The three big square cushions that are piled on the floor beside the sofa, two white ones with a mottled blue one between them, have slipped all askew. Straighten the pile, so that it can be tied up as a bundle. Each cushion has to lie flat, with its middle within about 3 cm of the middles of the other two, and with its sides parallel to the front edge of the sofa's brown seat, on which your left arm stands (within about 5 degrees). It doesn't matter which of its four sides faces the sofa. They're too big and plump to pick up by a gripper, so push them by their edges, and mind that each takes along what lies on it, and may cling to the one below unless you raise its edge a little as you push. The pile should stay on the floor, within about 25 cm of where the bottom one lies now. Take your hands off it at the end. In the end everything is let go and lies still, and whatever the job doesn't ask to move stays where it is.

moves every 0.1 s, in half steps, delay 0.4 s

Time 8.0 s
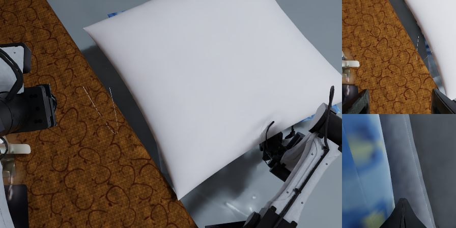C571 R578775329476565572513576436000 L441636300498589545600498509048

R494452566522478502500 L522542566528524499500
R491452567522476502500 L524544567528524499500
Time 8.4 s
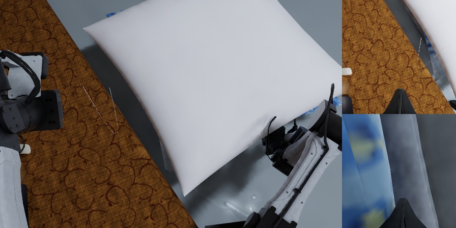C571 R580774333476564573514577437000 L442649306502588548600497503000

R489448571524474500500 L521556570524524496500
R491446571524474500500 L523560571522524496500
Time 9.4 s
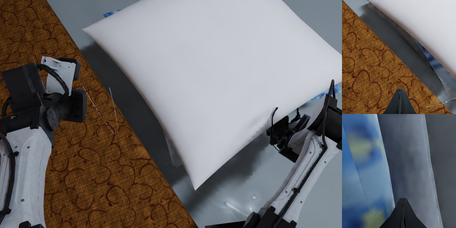C571 R584775342472565571516576437000 L445679323515579559598495482000

R481440574524472504500 L532558559524526496500
R479442572524472504500 L530556559524526496500
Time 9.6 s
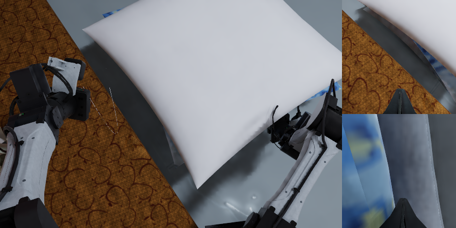C571 R584775344471565570517576437000 L446685327519578560597494477000

R477442570524472504500 L533560555524526496500
R477444570524472504500 L535560554524526496500
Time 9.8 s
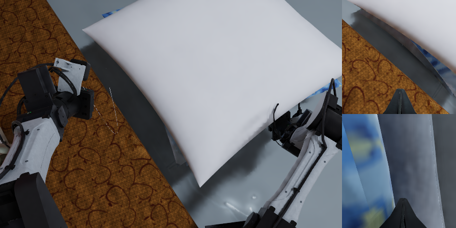C571 R585775346471565570518576437000 L447692330521576561596494473000

R475444568523470506500 L535558554524526496500
R474446564523472506500 L537558554524526496500
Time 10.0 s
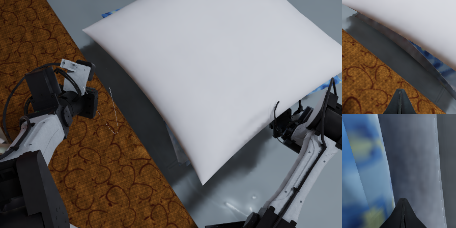C571 R586774349470565570519576438000 L448698334524574562595495469000

R470448557523472506500 L537554558524526496500
R467452551522472506500 L534548562526526497500
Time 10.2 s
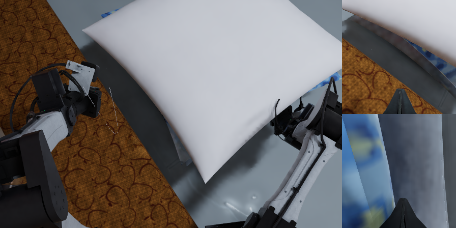C571 R587774351470565570520576438000 L449705337527573563594495465000

R463454547521474508500 L534542560528526497500
R462454544521474508500 L535538554526524497500
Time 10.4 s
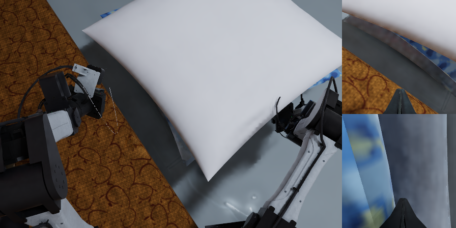C571 R588773353469565570521576439000 L451713338531572563592494461000

R462456540521474508500 L534534545522522496500
R462456540521474508500 L532526539520520496500
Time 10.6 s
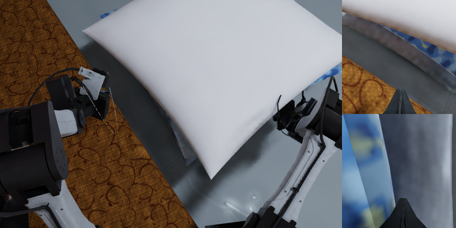C571 R589773354469564570521576439000 L453720341534570563590495457000

R462456540522476506500 L529516533518518496500
R460456540522476506500 L528512527517516496500
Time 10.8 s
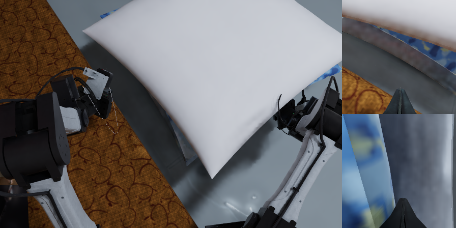C571 R589773355468565570522576439000 L454725344537567564588496454000

R460456538522476506500 L528510523515516495500
R462456539522476506500 L528510519513514495500
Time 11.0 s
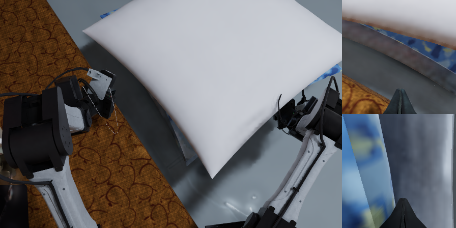C571 R589773355468565569522576439000 L455728346538566565587497451000

R460456538522476506500 L527510517511514495500
R460456538523476506500 L527512515509514495500
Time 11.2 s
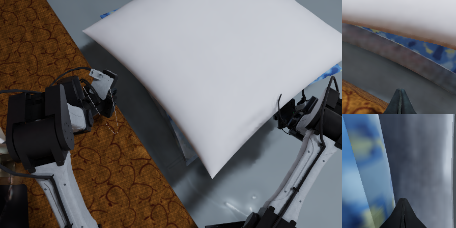C571 R589773355468565569522576439000 L455730347540564565586498450000

R460456538523476506500 L527512515509514495500
R460456538523476506500 L525510512509512495500
